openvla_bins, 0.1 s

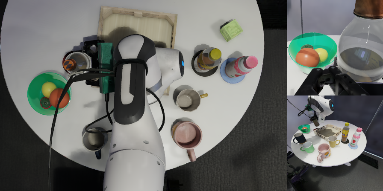R -210 -102 903, -91 -5 42, -2 -99 -15, 67. Camera 1078, 1 -5 -100

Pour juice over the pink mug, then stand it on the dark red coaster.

124 126 130 125 126 128 78
